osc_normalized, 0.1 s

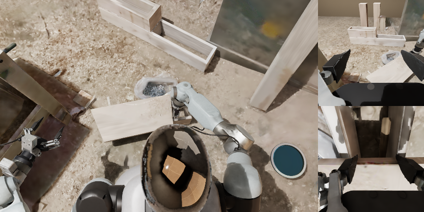R 480 -76 126, -1 13 -99, -100 -3 0, 71. L 299 444 586, 88 -39 -28, -41 -91 -3, 92. Camera 4 38 1552, 34 -2 -94, -4 -100 1

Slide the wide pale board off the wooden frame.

[-0.001, 0.013, 0.002, 0.000, 0.000, 0.000, -0.52, 0.000, 0.000, 0.000, 0.000, 0.000, 0.000, -1.00]
